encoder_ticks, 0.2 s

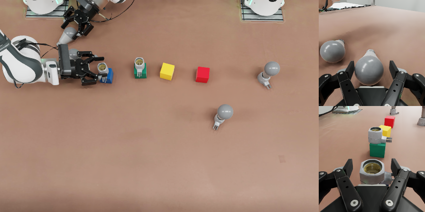R joints -20 32 32 -135 74 120 -159, 375 -197 85, -23 93 -30, 97 23 -2, 73. L joints -82 78 -6 -48 110 139 -125, 182 -382 35, 67 -67 -32, -71 -70 0, 77. Camera 859 22 1042, -31 0 -95, 0 100 1
1825,2407,2416,508,2892,3413,244,73,1118,2935,1984,1497,3302,3632,626,77

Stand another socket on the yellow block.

1801,2335,2431,505,2867,3372,299,72,1126,2742,1985,1269,3291,3633,604,77
